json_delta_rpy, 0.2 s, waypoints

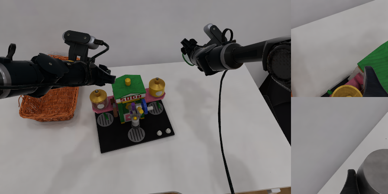R 559 -243 191, 79 -12 -61, -51 -68 -53, 54. L 440 74 259, 66 -36 -66, -45 -89 5, 27. Camera 8 -5 695, 60 -7 -80, -11 -99 0

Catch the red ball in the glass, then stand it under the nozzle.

{"right": {"position": {"x": -52.5, "y": 17.2, "z": 5.4}, "rotation": {"roll": 16.3, "pitch": 4.9, "yaw": -4.1}, "grip": 0.13}, "left": {"position": {"x": -11.0, "y": -1.8, "z": 14.4}, "rotation": {"roll": -5.0, "pitch": -2.8, "yaw": 4.4}, "grip": 0.26}}
